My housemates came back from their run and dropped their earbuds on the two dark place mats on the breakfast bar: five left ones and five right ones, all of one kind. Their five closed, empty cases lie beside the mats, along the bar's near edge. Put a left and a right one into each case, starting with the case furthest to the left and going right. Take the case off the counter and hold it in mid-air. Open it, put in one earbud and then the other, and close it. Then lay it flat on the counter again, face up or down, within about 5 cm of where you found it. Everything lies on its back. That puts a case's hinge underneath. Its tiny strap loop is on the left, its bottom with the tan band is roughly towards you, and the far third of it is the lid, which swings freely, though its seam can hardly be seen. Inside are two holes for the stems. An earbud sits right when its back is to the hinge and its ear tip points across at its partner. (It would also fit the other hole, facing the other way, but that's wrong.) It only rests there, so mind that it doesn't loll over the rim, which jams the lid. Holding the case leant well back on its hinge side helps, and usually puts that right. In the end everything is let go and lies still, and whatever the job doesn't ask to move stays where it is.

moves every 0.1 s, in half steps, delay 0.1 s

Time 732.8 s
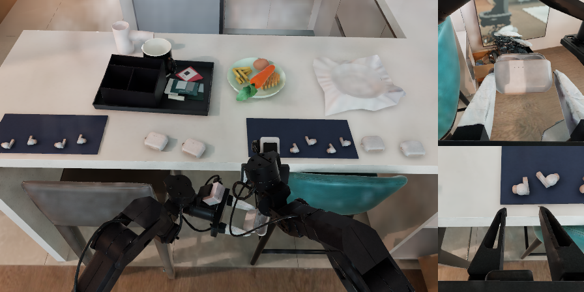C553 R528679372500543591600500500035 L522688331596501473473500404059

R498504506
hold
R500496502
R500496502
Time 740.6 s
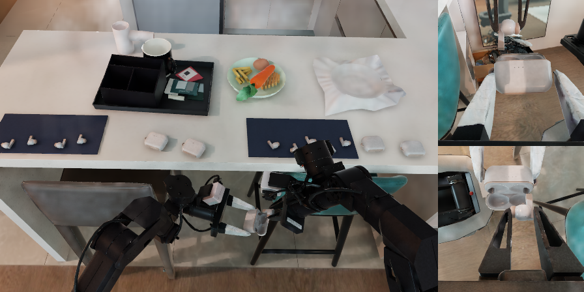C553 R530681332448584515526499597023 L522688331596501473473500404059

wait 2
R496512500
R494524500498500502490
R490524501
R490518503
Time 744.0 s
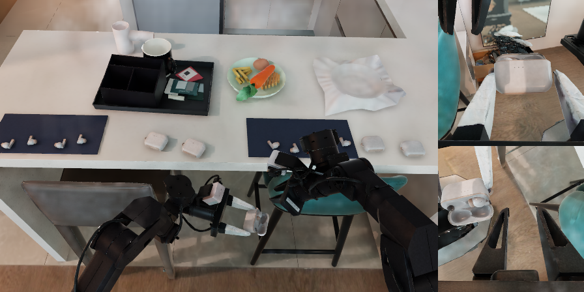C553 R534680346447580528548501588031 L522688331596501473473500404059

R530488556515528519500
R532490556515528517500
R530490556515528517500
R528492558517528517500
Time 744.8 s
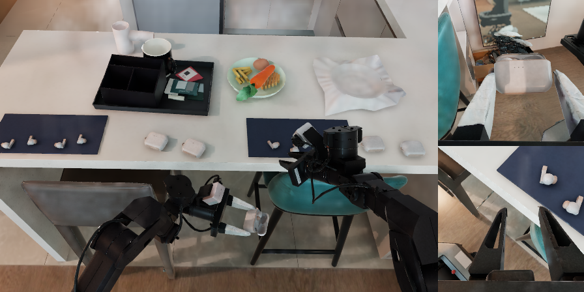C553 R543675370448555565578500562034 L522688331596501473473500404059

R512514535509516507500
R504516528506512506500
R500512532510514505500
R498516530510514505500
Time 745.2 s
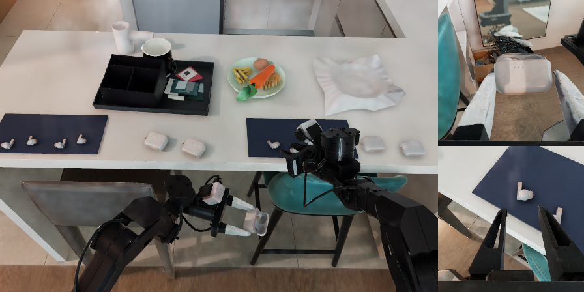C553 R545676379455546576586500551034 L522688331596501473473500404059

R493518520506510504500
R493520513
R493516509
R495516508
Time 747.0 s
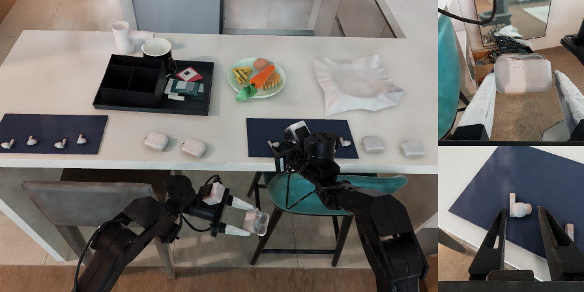C553 R541687388460542581590500544034 L522688331596501473473500404060

R493512509
R496506504
R500506502500500500465
R500506500500500500465
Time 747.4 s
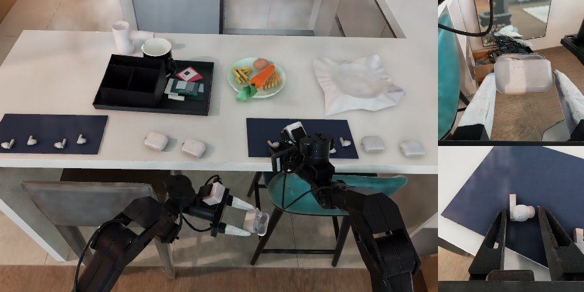C553 R540688390460541582590500544029 L522688331596501473473500404060

R500504500498500500477
R500504500498500498477
R500504500500500498477
R500496498
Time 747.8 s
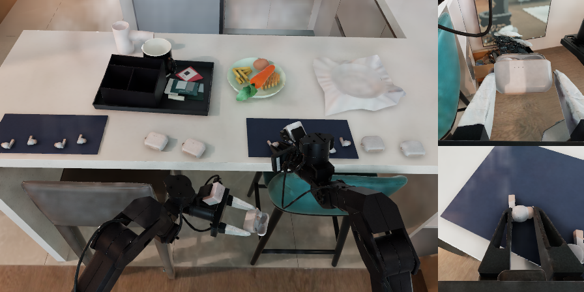C553 R540688390460541582590500544024 L522688331596501473473500404060

R500490498
R500476498
R500468498
R500474500
R500478502
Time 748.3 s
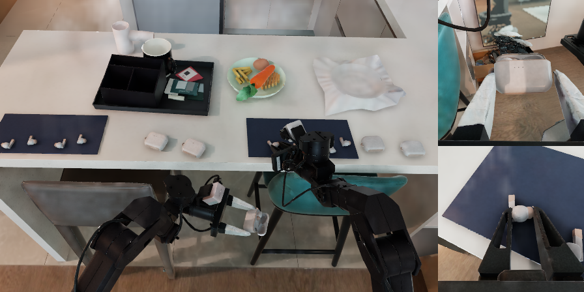C553 R540687390460543581590500544024 L522688331596501473473500404060

R500488500
R500492500
R500492500
R500492500
R500492500
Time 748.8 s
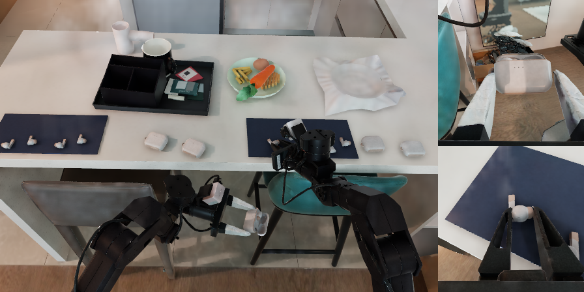C553 R540686390460543581590500544023 L522688331596501473473500404060

R500492500
R500496500
hold
hold
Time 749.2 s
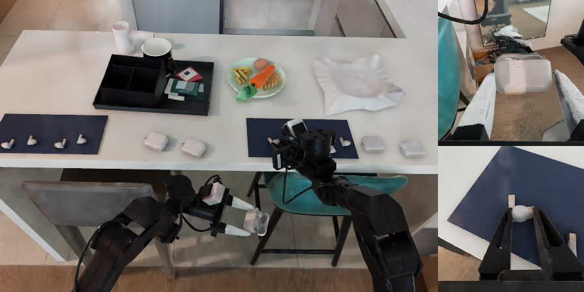C553 R540685390460542582590500544023 L522688331596501473473500404060

hold
R495498482496492498490
R491496462492486497490
R490492443488480495490
R491490432485478493490
R493488428483476493490
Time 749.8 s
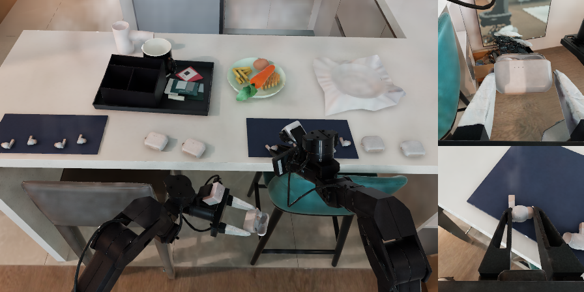C553 R538684382453548574584499554023 L522688331596501473473500404060

R495488428485476493490
R497486428485476491490
R497488426485476489490
R499484428487476489490
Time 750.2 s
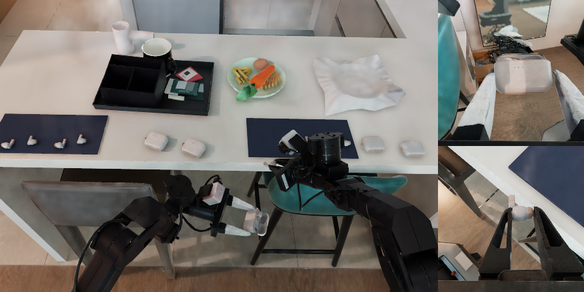C553 R536683367444559559573500569023 L522688331596501473473500404060

R499482430487476491490
R501482430487476491490
R501482430489476489490
R501482430491478487490
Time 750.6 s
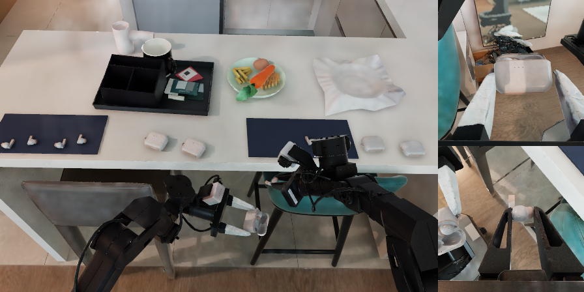C553 R535681353441568542559501581023 L522688331596501473473500404060

R499480432491478487490
R495484430491476487490
R491488428491474489490
R493492456494486494490
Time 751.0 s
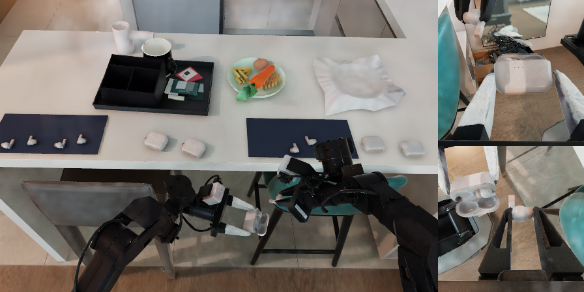C553 R536678339442577528545501590023 L522688331596501473473500404060

R489498463496488494490
R487504461497484490490
R485506457495484490490
R490504473496492494490
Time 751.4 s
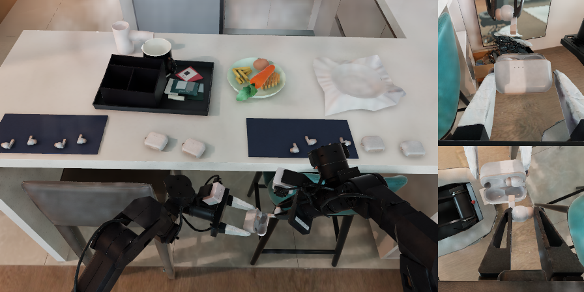C553 R533678330445581518533501594023 L522688331596501473473500404060

R489510487498496496490
R487516491498496498490
R485518491498496498490
R489518493498496498490
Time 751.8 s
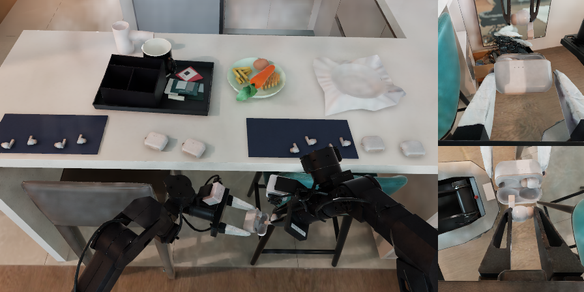C553 R531679328446582517531501595023 L522688331596501473473500404060

R490516495
R490516495498496498490
R489518493
R492518495498498496490
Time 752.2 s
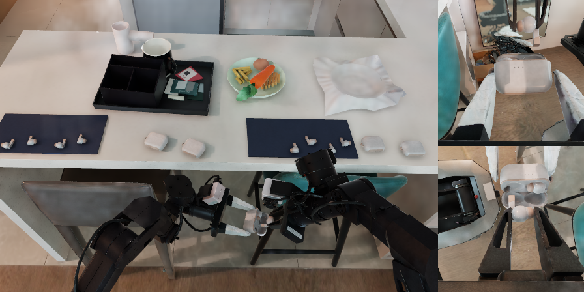C553 R529681327446582516529501596023 L522688331596501473473500404060

R496514496
R498508498
R500506498
R500506500
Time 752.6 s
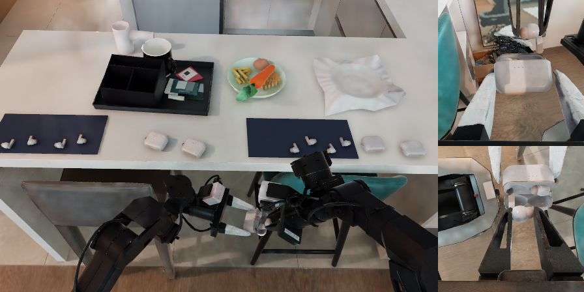C553 R528682327447583515528500596023 L522688331596501473473500404060

R500506500
R500504500
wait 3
R494506500
R490510501498500500490
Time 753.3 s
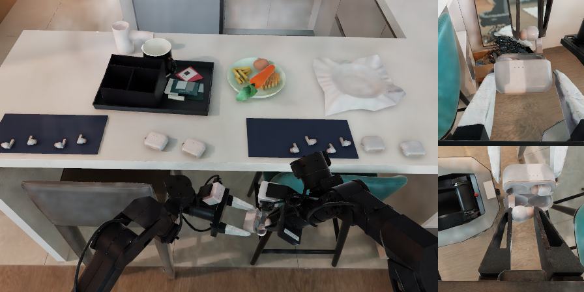C553 R528683327447583515528501596023 L522688331596501473473500404060

R488514501
R488514501
R490512499
R492514495
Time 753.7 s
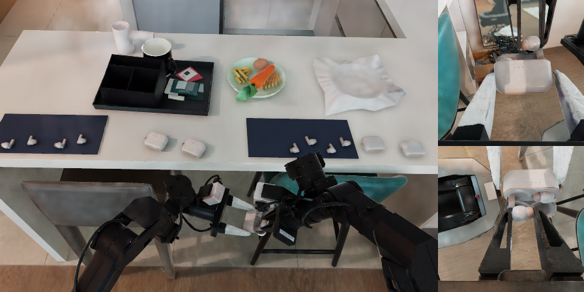C553 R526685327447583514528502596023 L522688331596501473473500404060

R492510497498502496490
R490508499497500492490
R488504503497500486490
R486502507495500484490
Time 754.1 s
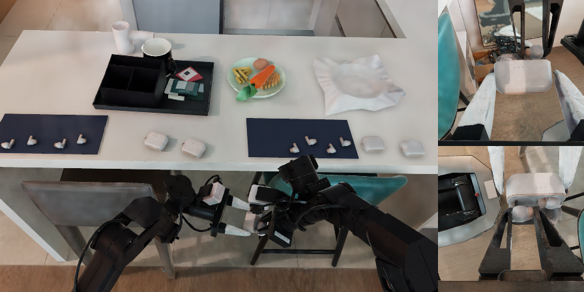C553 R524687327451586513529501596023 L522688331596501473473500404060

R486500507495498484490
R490500507497500492490
R496500502
hold
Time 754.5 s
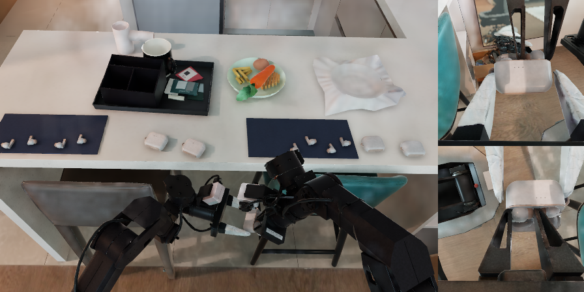C553 R523687327457590511528502596023 L522688331596501473473500404060

hold
R500500502500500500514
R500498502500500500507
hold
R502500504
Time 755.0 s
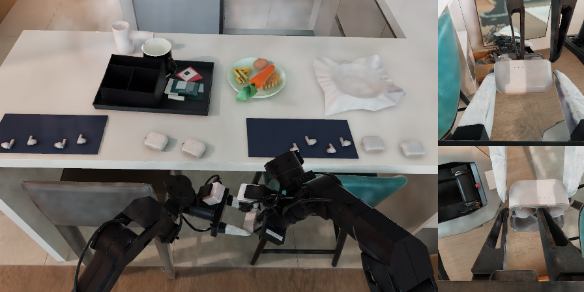C553 R522687327457590510528503596031 L522689331596501473473500404060

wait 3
R506494500
R512490497
R518486501503500510500
R526486504505502522500
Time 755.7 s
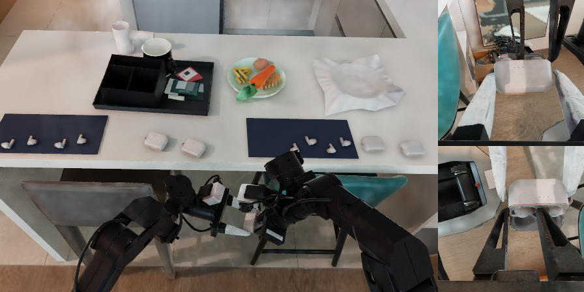C553 R523687327456589510527503596030 L522689331596501473473500404060

R539486507508504530500
R544488505510504533500
R540502497510502535491
R536512492508502536491
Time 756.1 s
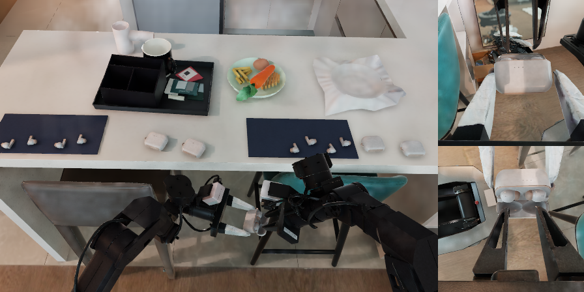C553 R529685329436575517527501596026 L522688331596501472472500404060

R527522488506502532489
R519524491506502526493
R513520491505500522500
R507512491503500512500
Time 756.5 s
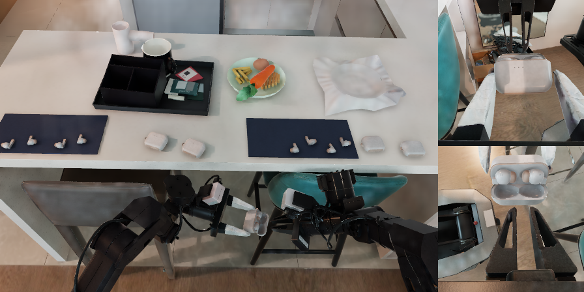C553 R532689328423560521527501596015 L522688331596501472472500404060

R506512494501502510494
R502510494501500514494
R504514494501500514500
R504518496501502514500
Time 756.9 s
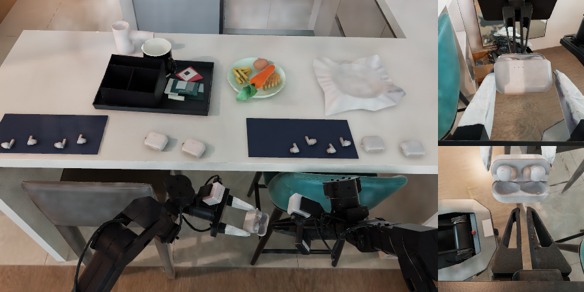C553 R533690328419554523527500596009 L522688331596501472472500404060

R502520494501502514500
R504514494499500508500
R504508494
R502502496
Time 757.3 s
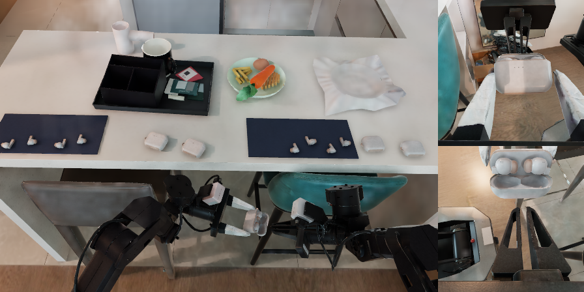C553 R533693328416548524528500596009 L522688331596501472472500404060

hold
R502500496
R502502496
hold
hold
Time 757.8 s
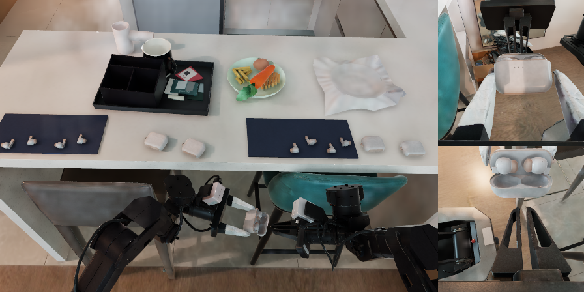C553 R533692328415547524528500596009 L522688331596501472472500404060

hold
R492504501
R482510503
R480502503
R482494501
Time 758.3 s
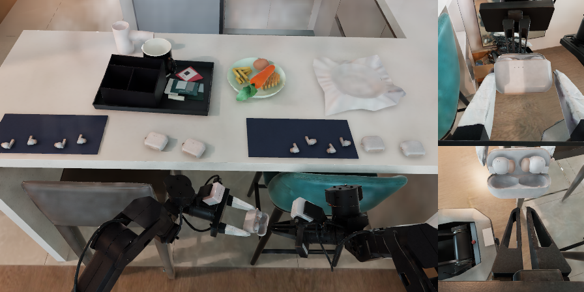C553 R531694328415547524528502596009 L522688331596501472472500404060

R490484501
R496476500
R496474500
R494470502
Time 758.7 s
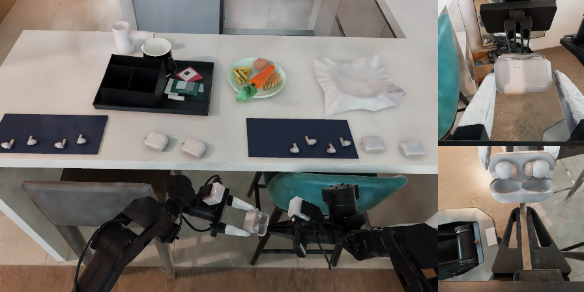C553 R531692328415548523528503596009 L522688331596501472472500404060

R488470505
R484472505
R478474505506498502500
R474476504506498502500
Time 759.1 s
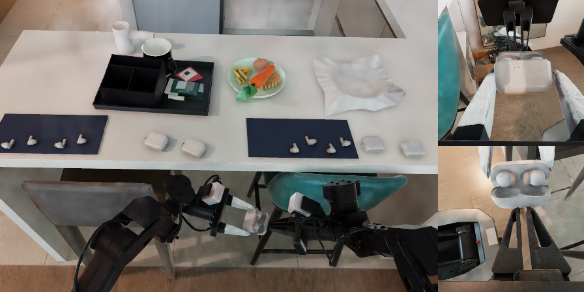C553 R531689329416549524529504595009 L522688331596501472472500404060

R474480502506496502500
R474480502506496502500 L502498496
R474486500504496502500 L504496496
R474490498504494502500 L504496496
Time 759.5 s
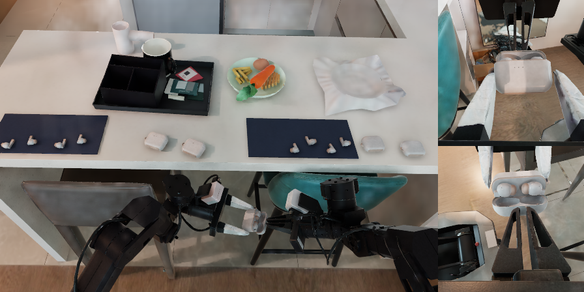C553 R529688330416549525531504595009 L521689331596502473473499404060

R482486497506494502500 L504496494
R488480495506494502500 L506494494
R493468492504494502500 L506496494
R497458492504494502500 L506496494
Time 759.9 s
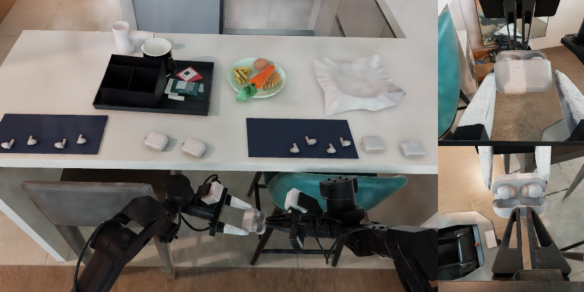C553 R529687329416549525530504595009 L521689331596502473473499404060

R498466498 L502494498
R498480500 L496496506
R498492500 L495500508
R498492500 L494502506
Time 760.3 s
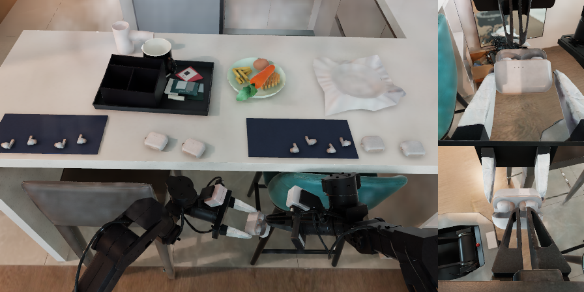C553 R528683329415548524528502596009 L523688329596501471471500404060

R498492500 L496502506
R498492500 L498502504
R498494500
R498496500
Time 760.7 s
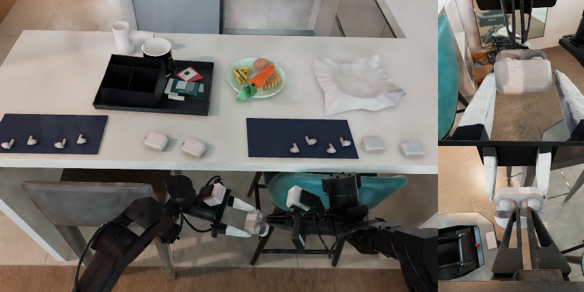C553 R528682329415548524528502596009 L522688330596501471471500404060

hold
hold
R496512500
R494524502
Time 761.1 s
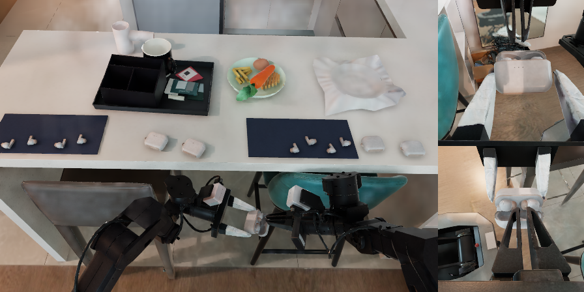C553 R528681329415547525528500596009 L522688330596501471471500404060

R492528501
R488526499
R486522499
R484520499
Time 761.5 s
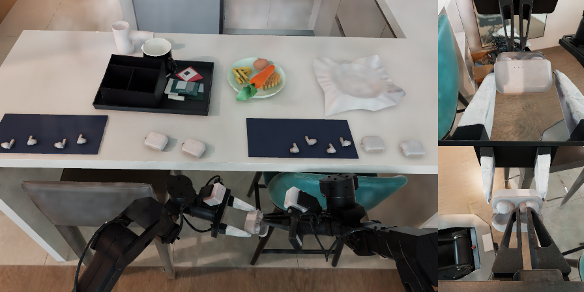C553 R527683330415546525528499596009 L522688330596501471471500404060

R496512496
R510502493
R516484493
R518472497
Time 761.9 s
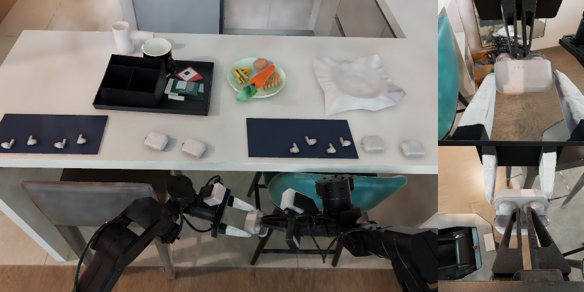C553 R526685329415547523527501596009 L522688330596501471471500404060

R512474501
R506488504
hold
hold
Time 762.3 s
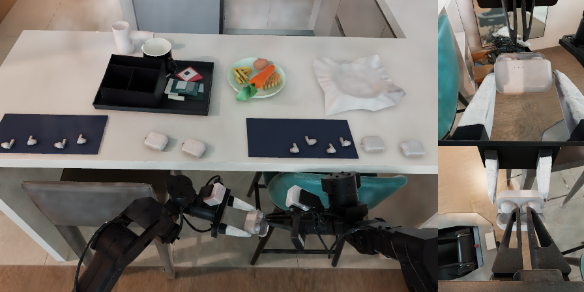C553 R528681329415547524527501596009 L522688330596501471471500404060

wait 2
R512510497
R522518495
R528530492
R526534492
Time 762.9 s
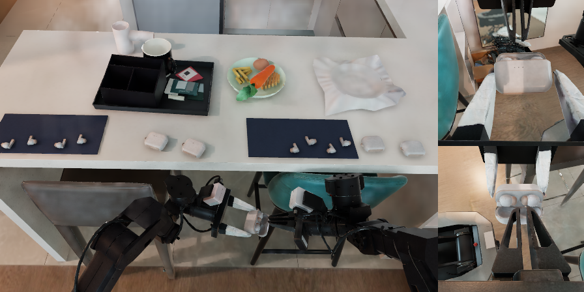C553 R530683328415547524527500596009 L522688330596501471471500404060

R520532493
R512524495
R504522496
R502522498
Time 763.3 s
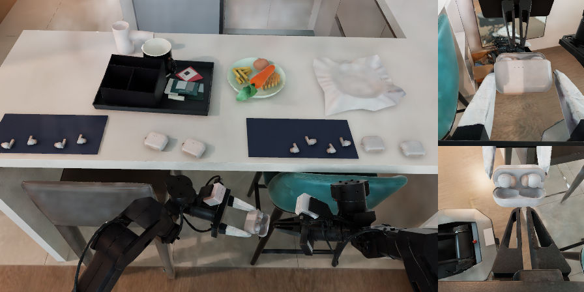C553 R533687327415547524528500596009 L522688330596501471471500404060

R502524498
R500524498
R500522498
R500522496
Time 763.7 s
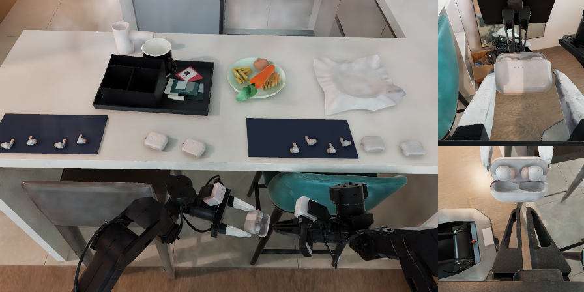C553 R533690328415547524528500596009 L522688330596501471471500404060

R500518496
R500514496
R500508498
R500506498
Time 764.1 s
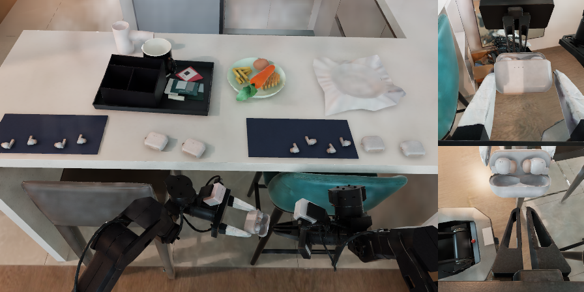C553 R533692327415547524528500596009 L522688330596501471471500404060

R500506498
R500506498
R500504498
hold
hold
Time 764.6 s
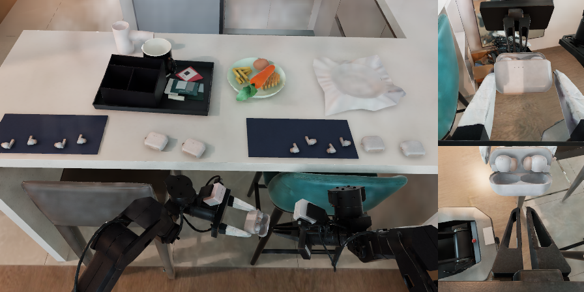C553 R533692327415547524528501596009 L522688330596501471471500404060

hold
R494504500
R488506501
R486508501
R484510499
R484510499
